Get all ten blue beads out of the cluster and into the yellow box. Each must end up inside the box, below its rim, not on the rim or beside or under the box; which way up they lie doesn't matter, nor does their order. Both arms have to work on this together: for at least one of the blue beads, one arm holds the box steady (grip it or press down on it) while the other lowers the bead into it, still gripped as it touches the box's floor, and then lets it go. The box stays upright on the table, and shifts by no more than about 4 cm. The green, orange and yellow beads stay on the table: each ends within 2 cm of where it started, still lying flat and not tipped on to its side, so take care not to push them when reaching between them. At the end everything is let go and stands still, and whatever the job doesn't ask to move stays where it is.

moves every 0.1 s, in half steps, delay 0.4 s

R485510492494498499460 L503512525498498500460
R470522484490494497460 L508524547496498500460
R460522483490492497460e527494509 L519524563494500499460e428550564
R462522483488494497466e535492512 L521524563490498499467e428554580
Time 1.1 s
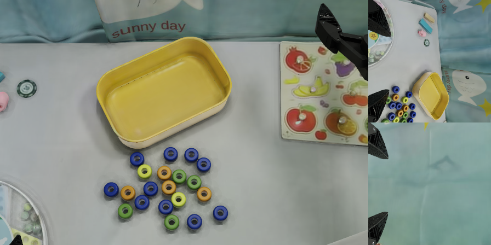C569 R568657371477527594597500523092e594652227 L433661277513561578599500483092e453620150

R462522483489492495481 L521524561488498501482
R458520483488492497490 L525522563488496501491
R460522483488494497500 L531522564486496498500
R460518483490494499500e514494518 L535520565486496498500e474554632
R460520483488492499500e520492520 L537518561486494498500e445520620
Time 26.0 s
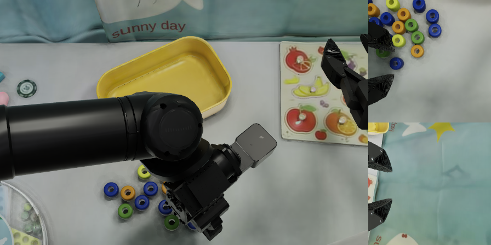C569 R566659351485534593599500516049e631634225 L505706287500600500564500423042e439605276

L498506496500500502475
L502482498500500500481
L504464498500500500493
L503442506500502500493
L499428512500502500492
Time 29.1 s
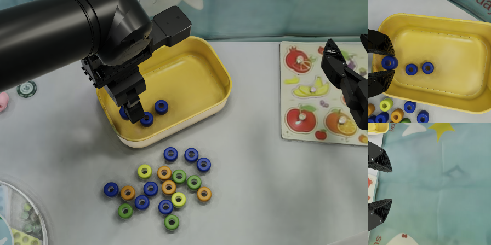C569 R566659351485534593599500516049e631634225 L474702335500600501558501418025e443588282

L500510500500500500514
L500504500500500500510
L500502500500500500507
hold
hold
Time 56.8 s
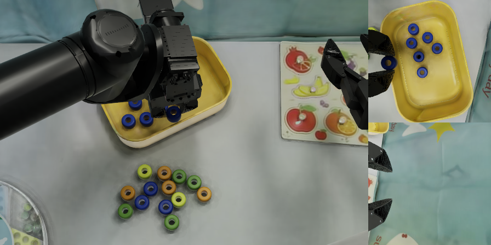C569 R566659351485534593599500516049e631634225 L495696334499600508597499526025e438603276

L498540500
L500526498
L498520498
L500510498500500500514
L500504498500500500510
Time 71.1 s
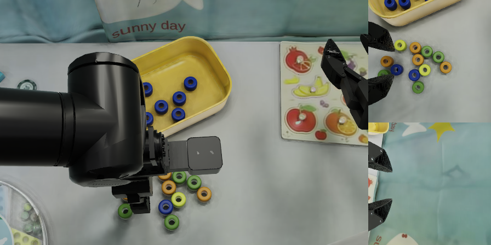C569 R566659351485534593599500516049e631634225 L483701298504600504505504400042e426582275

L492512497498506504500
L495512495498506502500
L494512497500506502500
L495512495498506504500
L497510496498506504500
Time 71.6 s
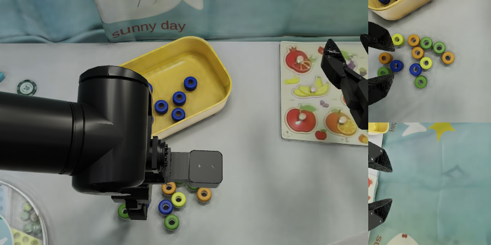C569 R566659351485534593599500516049e631634225 L482704295502600501496501400042e429582276

L496506500
L496502500
hold
hold
L500514498
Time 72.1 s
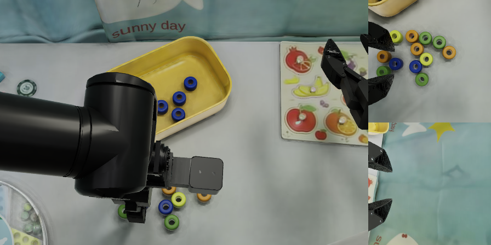C569 R566659351485534593599500516049e631634225 L482706295500600500491500400042e430583277

L502526496
L501536494
L498536496
L498522498500500500475
L498506498500500500475
L504482497500500500481
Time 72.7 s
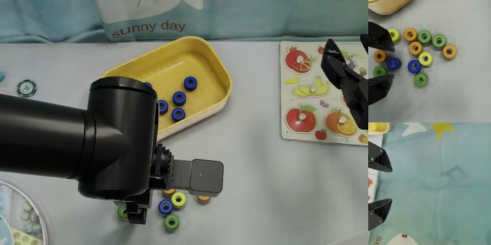C569 R566659351485534593599500516049e631634225 L482709295500600500491500400042e431584278

L511464493500500500493
L512440501500502498493
L505426509500502498493
L504428537
L505436557
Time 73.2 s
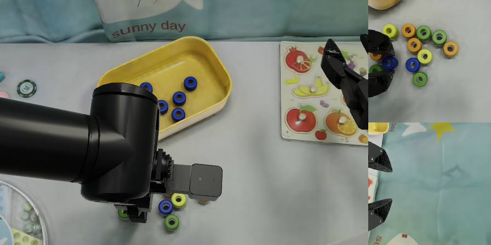C569 R566659351485534593599500516049e631634225 L482711293499600500491500400025e432585278

L505462545
L502486518
hold
hold
L505500527504500500490
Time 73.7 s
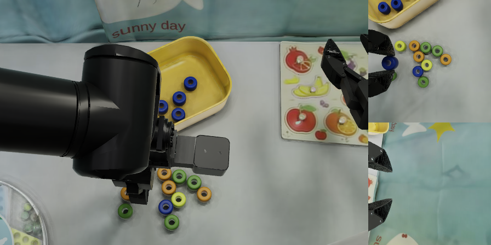C569 R566659351485534593599500516049e631634225 L483695300500600499490499400025e431574278

L510498554508500499490
L510498572510500499490
L508500571508498499490
L506500571510498499490
L506500569510500499490
L508502565508500499490
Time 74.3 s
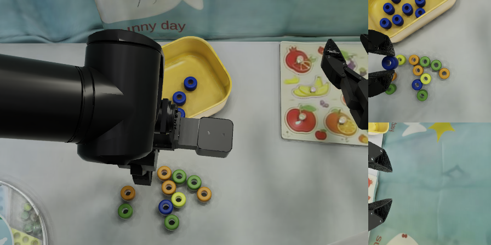C569 R566659351485534593599500516049e631634225 L485694308501600504490504401025e433573279

L508502569508500499490
L506502569510500499490
L506502569510498499490
L506508567508498499490
L508512567508500499490
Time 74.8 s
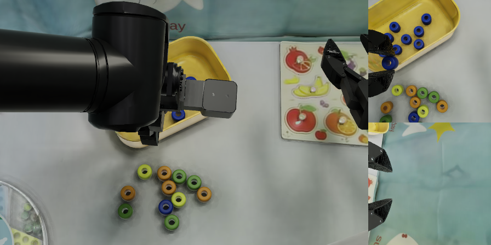C569 R566659351485534593599500516049e631634225 L488694326502599512490512401025e439574281

L507526561510500499490
L505538557510500499490
L503556541508500499490
L500564530508498499490
L500560516
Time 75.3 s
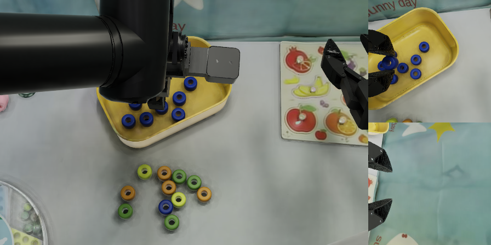C569 R566659351485534593599500516049e631634225 L490695344504598521491521403025e445578283

L501550510
L499532508e507536495
L498522502e499528494
L502510500500498498514
L500504502500500500510
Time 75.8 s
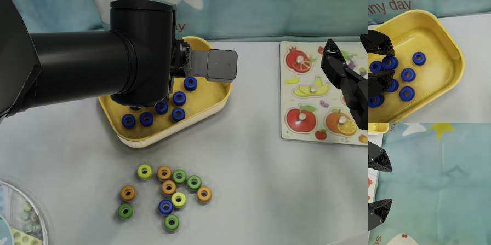C569 R566659351485534593599500516049e631634225 L491708353505596527491527404025e451588284

L498500502500500500507
hold
hold
hold
hold
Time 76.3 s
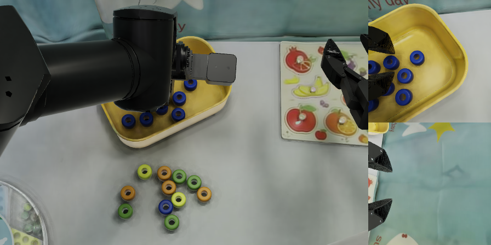C569 R566659351485534593599500516049e631634225 L491711354504596527491527404033e452593284

L499472488
L499442478
L501422462
L501422442
L502436432500502500509
L504446436500502500509
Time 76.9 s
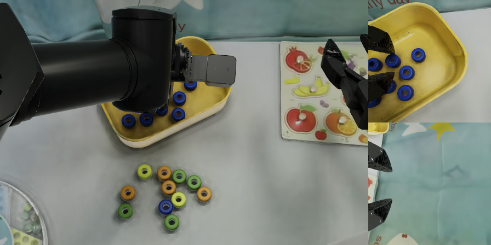C569 R566659351485534593599500516049e631634225 L491708352504596526491527404034e450590284

L504470464500500498507
L503488490
hold
hold
hold
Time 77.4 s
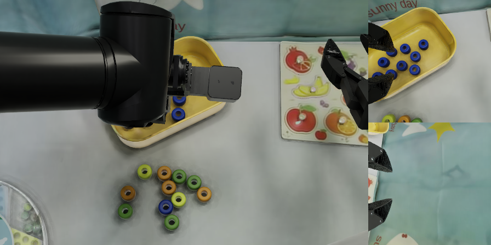C569 R566659351485534593599500516049e631634225 L491693338504596527491527404041e439578282

hold
L500504484498486500500
L500510466494470497500
L510516453491466495500
L509516455493466495500
L507514459493466495500
L505514456493466495500
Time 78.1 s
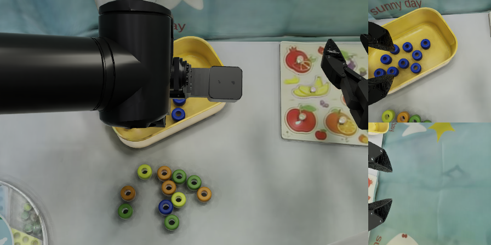C569 R566659351485534593599500516049e631634225 L490693335503596527499527404042e438579281

L505514460493466495500
L505516458493466495500
L503516458493464495500
L503518456491464495500e493518491
L501518458493464495500e489512493
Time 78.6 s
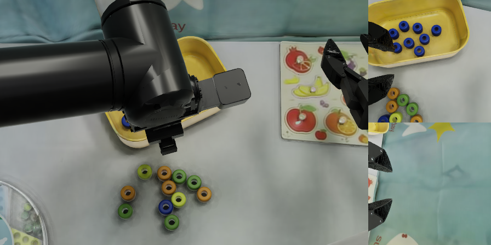C569 R566659351485534593599500516049e631634225 L491696323499598520530520407042e438589280

L495516461494466497500
L495518455492466497500
L499518456492464497500
L501518456493464495500
L501518454493466495500
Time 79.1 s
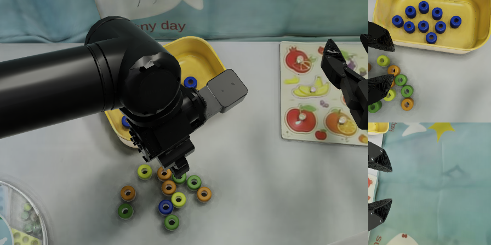C569 R566659351485534593599500516049e631634225 L492699312498599513559512420042e436596277

L499516456492470497500
L503514462492474497500
L502512470494478497500
L500506482496488498500
L502506484498492498500
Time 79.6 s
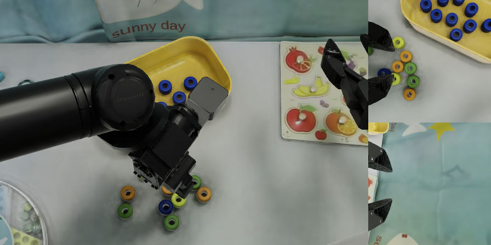C569 R566659351485534593599500516049e631634225 L492703301498600506582505443042e430601273

L504504486498488498500
L502506482496490500500
L499506488498492500500
L501506488498492498500
L500504486498492500500
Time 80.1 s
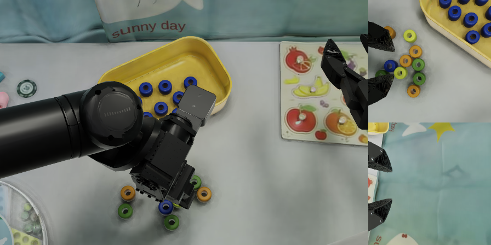C569 R566659351485534593599500516049e631634225 L492705296499600502590502456042e427604269

L501504488498492500500
L503504490498494498500
L501502494
hold
hold
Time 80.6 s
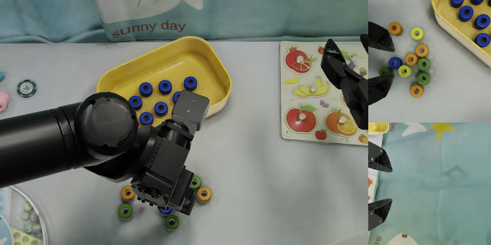C569 R566659351485534593599500516049e631634225 L492706293499600501593501463042e425606267

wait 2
L500510502
L497518506
L495524505
L498528500
L498526498
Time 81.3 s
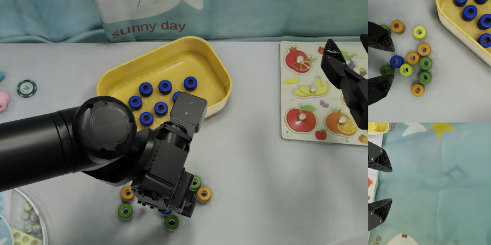C569 R566659351485534593599500516049e631634225 L493706292500600500594500465042e424606267

L498524498
L498514500500500502475
L498504498500500502475
L492482501500500500481
L483464504500500500493
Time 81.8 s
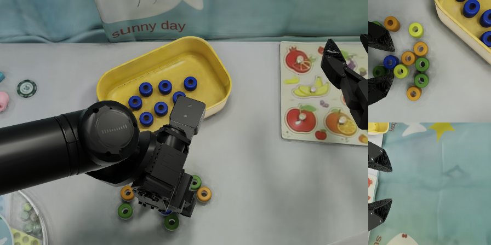C569 R566659351485534593599500516049e631634225 L492712293501600500594500465042e426608267

L486442512500500500493
L496426516500500500493
L499428538
L497436560
L495464546
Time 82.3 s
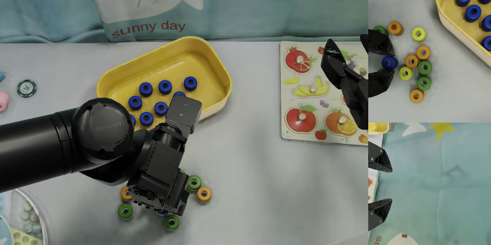C569 R566659351485534593599500516049e631634225 L490708292500600499594500465025e424606267

L497488522
hold
hold
L509502523502484498490
L520502549504468498490
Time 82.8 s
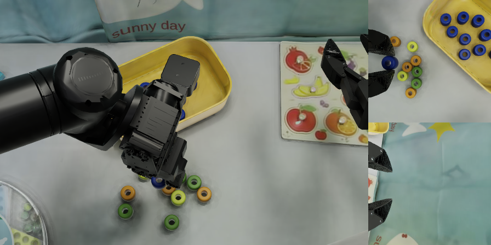C569 R566659351485534593599500516049e631634225 L490694301500600500594500465025e424599269

L525500559504464497490
L527498560504464497490
L523500561504462497490
L525500559504464497490
L523500559504464497490
L527500560504462497490
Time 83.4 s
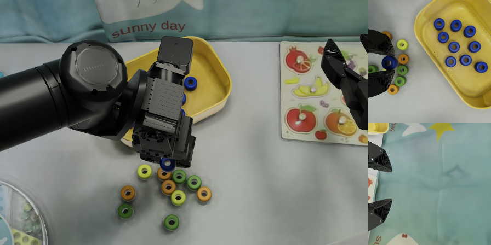C569 R566659351485534593599500516049e631634225 L494694310502600502599499486025e427601271

L525502559504462497490
L527500558504464497490
L525502559504464497490
L527504560504462497490e542502519
L524518555504464497490e546506518
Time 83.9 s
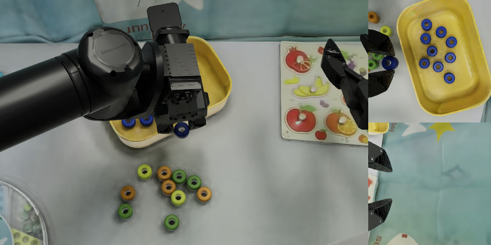C569 R566659351485534593599500516049e631634225 L500694326503600508598495521025e433604274

L520528553506468499490
L514542536502480500490
L512546522
L504542517
L499524508
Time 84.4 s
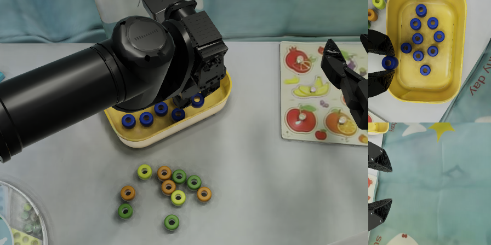C569 R566659351485534593599500516049e631634225 L506696341503599513585491552025e443606277

L500520504
L500522504
L498524502
L498520502
L500516502
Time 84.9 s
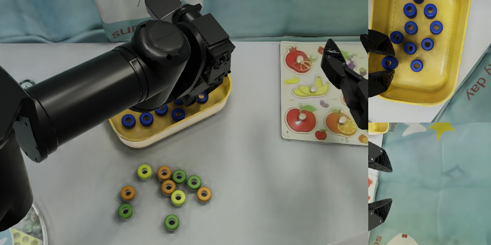C569 R566659351485534593599500516049e631634225 L508705346502599514582490557025e452610278

L500514502
L500512502
L498512500
L500512500
L500510500
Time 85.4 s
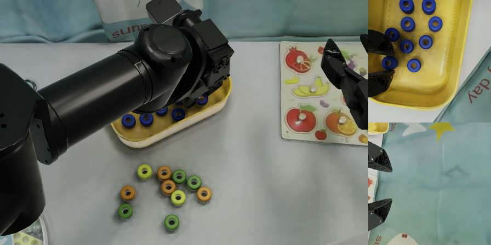C569 R566659351485534593599500516049e631634225 L508709346502599514582490557025e455611278

L500506500
hold
hold
hold
L500502500500502500514
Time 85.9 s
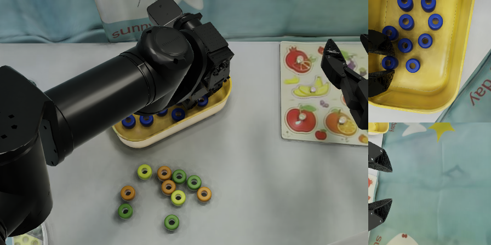C569 R566659351485534593599500516049e631634225 L508711347502599513582490557025e457612278

L500500500500502500510
L498500500500500500507
hold
hold
hold
hold
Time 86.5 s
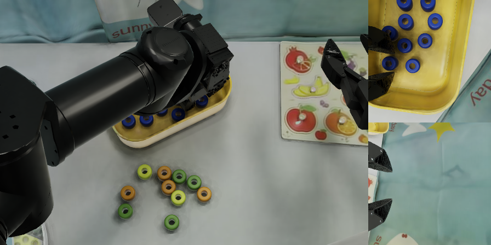C569 R566659351485534593599500516049e631634225 L508712346502599513582490556033e456612278

L500470496
L499440492
L495412491502500498540
L488402486502500498540
L472406479500500498540
L461412475500500498532
L451418472502500498520
L449420470502500498511
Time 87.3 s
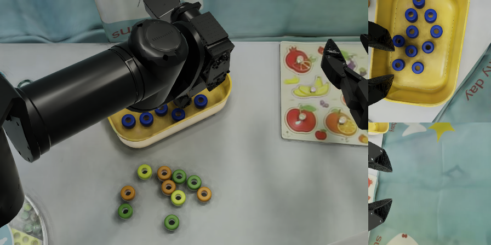C569 R566659351485534593599500516049e631634225 L506700344501599513582491556052e448608278

L447420468
L447420470e433450472
L451424472e441448473
L451432474
L472462485
